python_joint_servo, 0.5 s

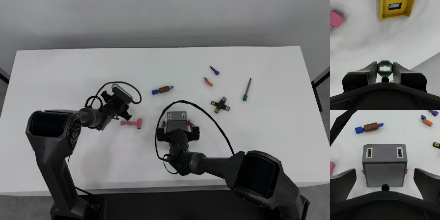R joints 58 123 -61 -77 39 -51, 299 6 98, 71 1 -70, 2 -100 0, 98. L joints -8 122 -49 20 -24 21, 429 222 68, 65 -22 -72, 62 70 34, 27. Camera 20 38 954, 38 2 -93, -1 -100 -2
right.servo_j([1.007, 2.151, -1.073, -1.349, 0.679, -0.896])
right.gripper.move(0.098)
left.servo_j([-0.134, 2.130, -0.848, 0.356, -0.417, 0.369])
left.gripper.move(0.027)

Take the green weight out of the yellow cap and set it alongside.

right.gripper.move(0.099)
left.servo_j([-0.096, 2.223, -0.865, 0.147, -0.650, 0.178])
left.gripper.move(0.000)
